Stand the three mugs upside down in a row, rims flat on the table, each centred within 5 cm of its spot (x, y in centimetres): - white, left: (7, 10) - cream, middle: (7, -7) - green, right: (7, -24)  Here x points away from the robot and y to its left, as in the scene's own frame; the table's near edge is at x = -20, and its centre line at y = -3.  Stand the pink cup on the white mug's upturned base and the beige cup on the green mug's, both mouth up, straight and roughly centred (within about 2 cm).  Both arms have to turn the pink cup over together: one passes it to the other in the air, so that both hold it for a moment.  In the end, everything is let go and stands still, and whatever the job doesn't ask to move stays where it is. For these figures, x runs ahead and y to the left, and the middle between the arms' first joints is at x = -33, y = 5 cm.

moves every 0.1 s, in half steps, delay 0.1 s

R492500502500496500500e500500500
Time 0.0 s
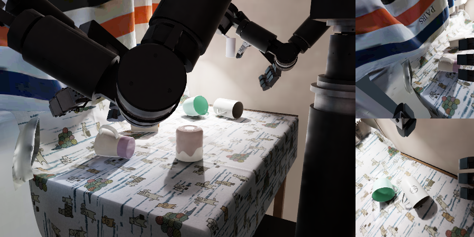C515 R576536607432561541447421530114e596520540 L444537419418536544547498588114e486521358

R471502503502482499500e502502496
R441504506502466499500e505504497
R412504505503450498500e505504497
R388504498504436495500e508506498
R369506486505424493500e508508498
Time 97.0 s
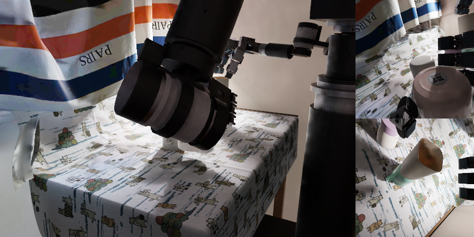C515 R547540570471595485507486401114e672520521 L507564480421531552549480585063e503528356

L533418462
L517452478
L503488494
hold
hold
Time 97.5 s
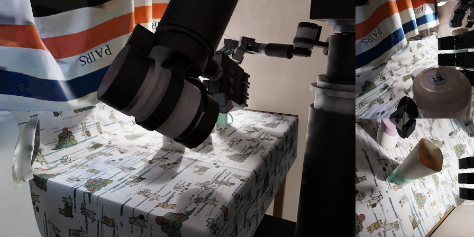C515 R547540570471595485507486401114e672520521 L512551474421530553549480585063e500525351

hold
L500498504501498495500e503502501
L502494511501490481500e512508505
L506488518500480465500e523514512
L508480525500472449500e535520517
L509472532499464431500e545524522
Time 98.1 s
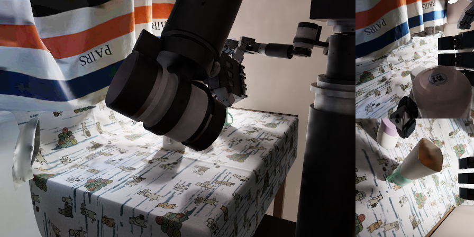C515 R547540570471595485507486401114e672520521 L513549476423545545535472589063e503527352

L509462536500462417500e552524525
L504454539502458404500e561526529
L498444540503458394500e569524531
L487436538507460385500e573522534
L472430532511460380500e576518535
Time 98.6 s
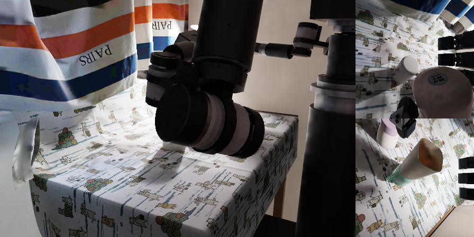C515 R547540570471595485507486401114e672520521 L514537486475594524472469591063e518533360

L456430523514464376500e577512534
L436432514517468379500e574508536
L419440501523468385500e571504535
L410454488526470393500e569500531
L410470476527474403500e558496529
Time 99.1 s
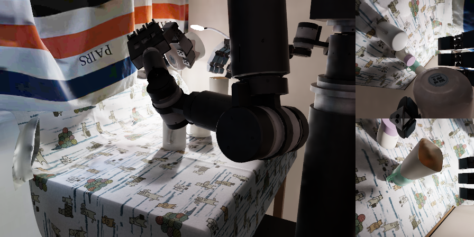C515 R547540570471595485507486401114e672520521 L498520489564563544434515574063e537535369

L410484469526476418500e552494525
L423496466524480433500e541494523
L444502472519486452500e528496516
L467504482512492472500e517496509
L487502494504496491500e506498503
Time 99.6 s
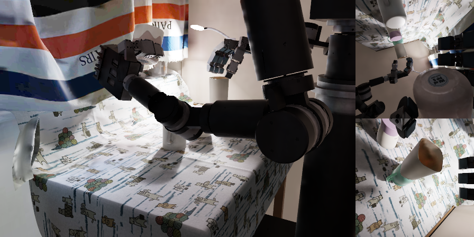C515 R547540570471595485507486401114e672520521 L479517482577506564440541569063e548534374

hold
hold
hold
hold
R495496499501498502500e497502499
R477488488504492502500e489506502
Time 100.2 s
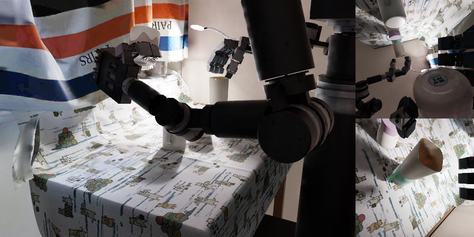C515 R547540570471595484507486401114e671520521 L478518481576503565440542568063e549534375

R452476473506484506500e477512504
R429460458510478510500e466518506
R416448443515470514500e457522509
R404434426519464517500e448524510
R399426413523460516500e437526511
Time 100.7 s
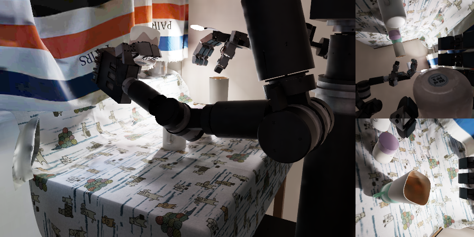C515 R531531559467593487527496404114e664524522 L478518481576503565440542568063e549534375

R396418401526456517500e429524513
R401416389531454517500e421522516
R409414379536452518500e416520519
R419416373541450518500e412516519
R431426373544452516500e408510521
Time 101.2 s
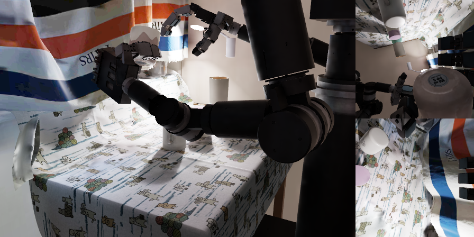C515 R506510530456590496562528427114e644529526 L478518481576503565440542568063e549534375

R443434374543452514500e406504522
R454448381549454513500e405498523
R465460393551456512500e407492524
R475474406552460509500e410486524
R481486423551466508500e415482524
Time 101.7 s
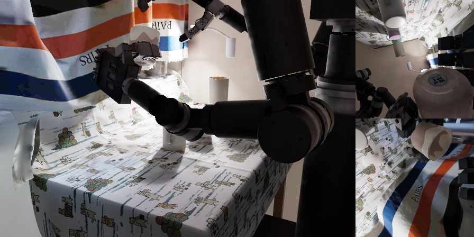C515 R493496498444582512579557477114e620529532 L478518481576503565440542568063e549534375

R484496440549470504500e423478522
R487502457549472504500e424474521
R490508471544476504500e436474521
R492510482538482501500e444476519
R492510493532486500500e453476515
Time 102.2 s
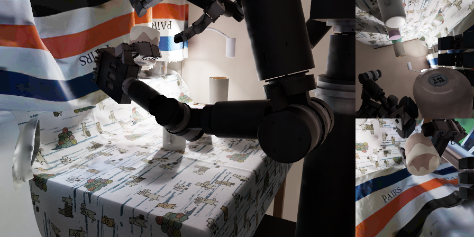C515 R490496485435570530576560524114e601524537 L478518481576503565440542568063e549534375

R493508500528490500500e461480513
R495506503521494500500e473484509
R498504504512496500500e484490505
Re494496501
hold
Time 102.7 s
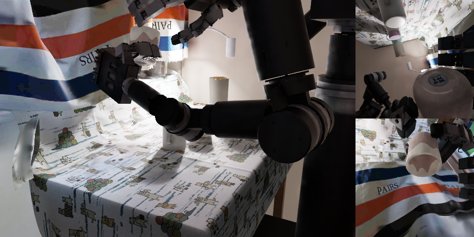C515 R488498485433564538574554540114e594520540 L478518481576503565440542568063e549534375

hold
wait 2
R491508505
R483514510
R481514511501500497500
R479514512
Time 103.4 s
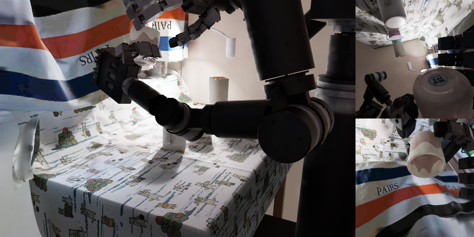C515 R486501486433564538574553541114e593520541 L478518481576503565440542568063e549534375

R481514511
R484512509
R484512509
R484512509501498497500
R486510508
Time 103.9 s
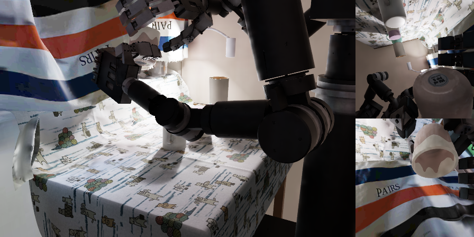C515 R482504488434564538575552541114e591518543 L478518481576503565440542568063e549534375

R486508508
R490508506
R491506508
R491506508
R491506505
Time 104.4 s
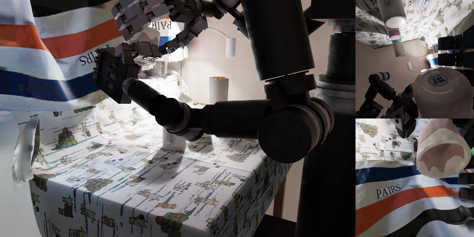C515 R479506490434565538575551542114e589517545 L478518481576503565440542568063e549534375

R493506504
R493504504
R493504504
R495504503
R497500499500500500472
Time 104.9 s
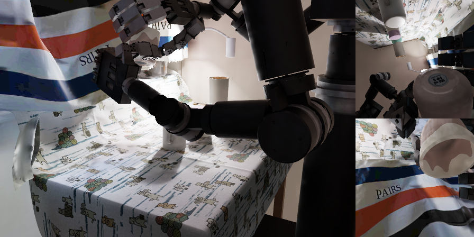C515 R477508491434565538575551542114e588517546 L478518481576503565440542568063e549534375

R495498496500500500472
R495498496
R496498498
R496498498
R496498498
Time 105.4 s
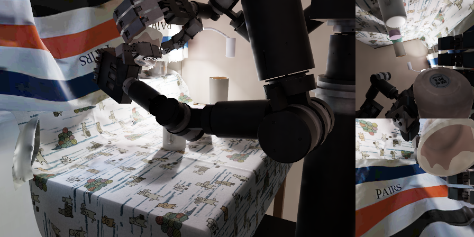C515 R475508492434565538575551542086e587516546 L478518481576503565440542569063e549534375

R498498497
R498498497
R496498498
R496498498
R495498496
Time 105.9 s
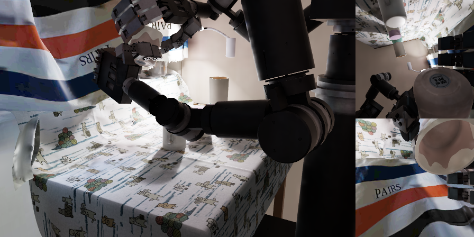C515 R475507491434565538575551541086e587515546 L478518481576503565440542568063e549534375

R498498497
R499498498500500500477
R500500500500500500477
hold
hold
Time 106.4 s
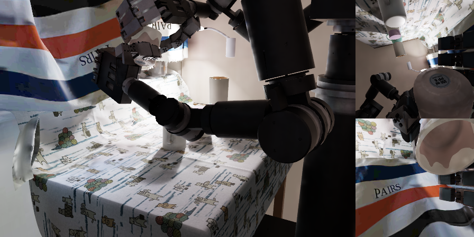C515 R474507491435565538575551541064e586515545 L478518481576503565440542569063e549534375

hold
hold
hold
R500498500
R500496500
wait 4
L500500500500500500529
L500500500500500500529
L500500500500500500509
hold
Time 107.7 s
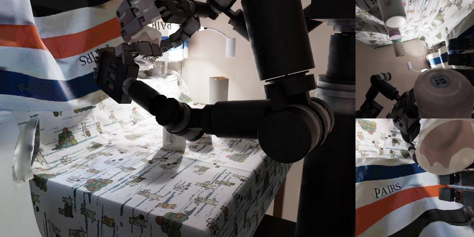C515 R474507491435565539575551541063e586515545 L478518481576503565440542568091e549534375

hold
hold
hold
L508498491500500500525
L517496481500500500525
L511498487499500498507
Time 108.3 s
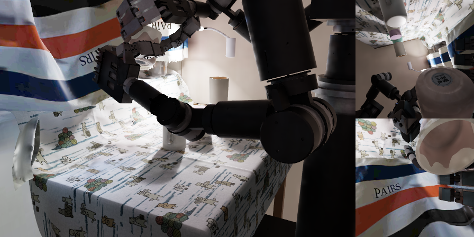C515 R474507491435565539575551541063e586515545 L479517480576503565440542568111e550534374

L502500496
Le505500509
L476476479e480504486
L452452461
L442446453
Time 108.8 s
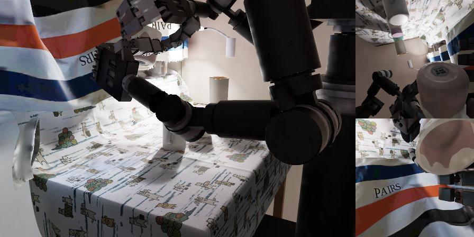C515 R474507491435565539575551541063e586515545 L476514476576501564441543569114e548534370

L445448453
L442446453
L442446453
L468470472
L492494493e492500498
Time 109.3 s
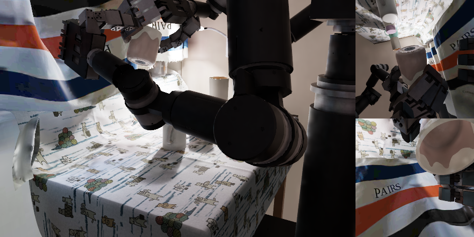C515 R474507491435565539575551541063e586515545 L461499464576502565440542568114e530534354

Le505502509
hold
hold
hold
R521538520514498492500e506510522
R573626573544492479500e525530571
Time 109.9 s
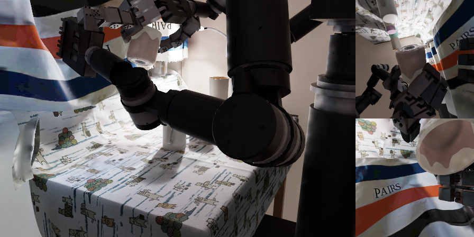C515 R475508491435565539575550543063e587516547 L462499463577503564441542569114e529534353

R619692621566488466500e546542607
R609672620557494467500e543532593
R548570558524498486500e520512539
R507512517
hold
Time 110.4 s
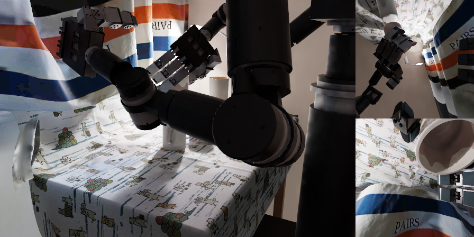C515 R495540512445559559579514559063e594522563 L462499463577503564441542569114e529534353

hold
hold
R499512498
R499524498
R502528499
R503530498
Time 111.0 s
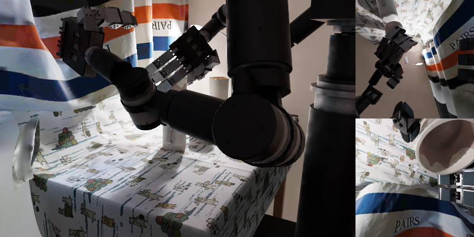C515 R494541511444559559579515559063e594522563 L462499463577503564441542569114e529534353

R502528499501500497500
R502520499
R500514500
R500506500500500500529
R502502499500500500529
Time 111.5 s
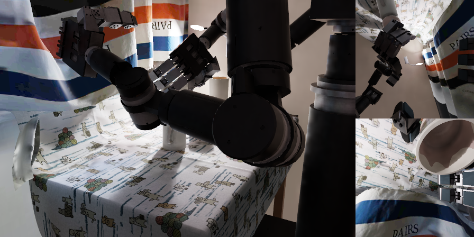C515 R494546511445559559579514560073e596523563 L462499463576503564441542569114e529534353

R500500500500500500508
hold
hold
hold
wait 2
R508500507500500500526
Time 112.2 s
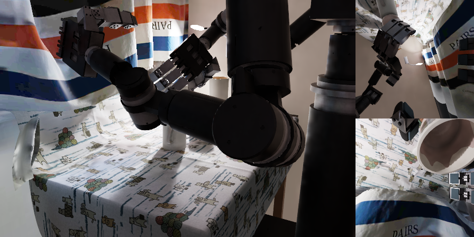C515 R494546511445559559579514560090e596523563 L462499463576503564441542569114e529534353

R516498516500500500526
R511500512500500500507
R501502506
R501500502
R524468481
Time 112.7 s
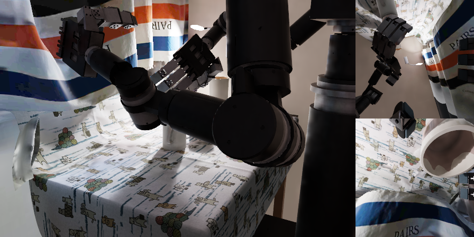C515 R497547512445560558579514560114e598524564 L462499463576503564441542569114e529534353

R545436462
R550426455
R550426455
R552428493506494503500
R556432528509488504500
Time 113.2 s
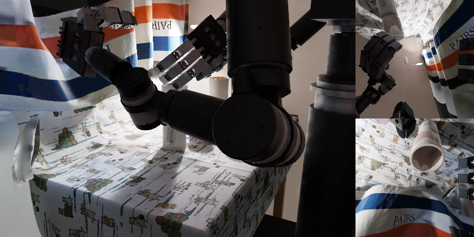C515 R509531504445559558578513561114e597524561 L462499463576503564441542569114e529534353

R556436541511486503500
R557438543513484502500
R557434543511484503500
R556436541511486503500
R557434543513486502500
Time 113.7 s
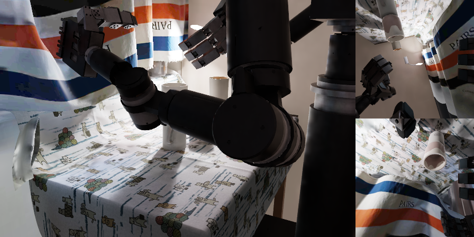C515 R524513514436553556569509572114e591519568 L462499463576503564441542569114e529534353

R557434543513484502500
R533462525506490503500
R507492505
hold
hold
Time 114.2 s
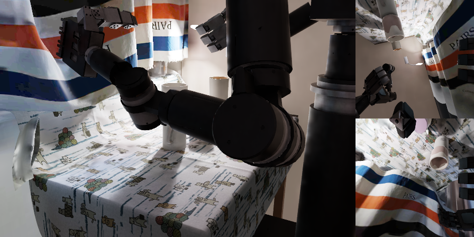C515 R533502520430548553563506578114e584512573 L462499463576503564441542569114e529534353

hold
hold
hold
hold
hold
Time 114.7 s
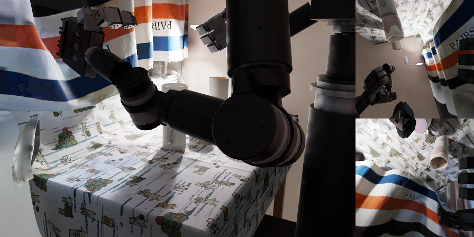C515 R533502520430548553563506578114e584512573 L462499463576503564441542569114e529534353

hold
hold
hold
hold
hold
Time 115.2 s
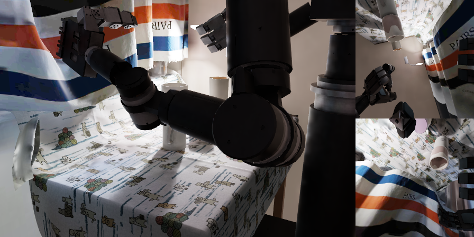C515 R533502520430548553563506578114e584512573 L462499463576503564441542569114e529534353

hold
hold
hold
hold
hold
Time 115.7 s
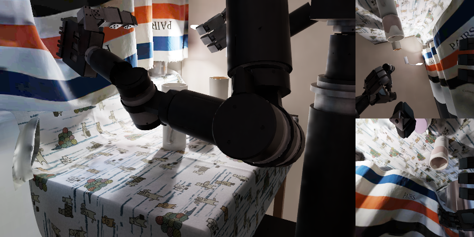C515 R533502520430548553563506578114e584512573 L462499463576503564441542569114e529534353

done
